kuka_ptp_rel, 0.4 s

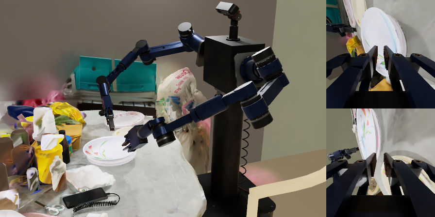R joints 155 -56 50 -9 53 -17, 562 -126 83, 3 84 -54, -4 -54 -84, 16. L joints 23 41 -73 18 -34 8, 564 159 99, 21 -75 -63, -4 63 -77, 13. Camera 935 1678 851, -32 -88 -34, -94 34 0

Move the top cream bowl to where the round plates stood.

R: PTP_REL {A1 -0.23, A2 3.28, A3 3.93, A4 -1.50, A5 -0.35, A6 0.83}
R: GRIP(17.3)
L: PTP_REL {A1 0.11, A2 0.56, A3 -2.28, A4 0.14, A5 2.05, A6 -1.53}
L: GRIP(18.8)
